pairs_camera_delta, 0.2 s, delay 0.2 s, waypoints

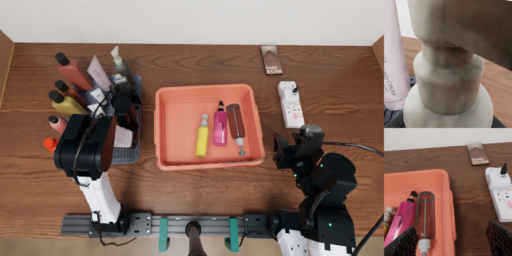R 267 23 594, -8 -70 71, 100 -3 9, 58. L -262 -159 814, -27 -81 52, 96 -26 9, 41. Camera 802, 2 -36 -93

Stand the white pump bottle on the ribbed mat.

R: position x=+1 y=+0 z=+1 rotation rx=+0.0 ry=+0.1 rz=+0.2 grip=+1 | L: position x=-9 y=+1 z=+26 rotation rx=-0.3 ry=-1.4 rz=-0.7 grip=-41
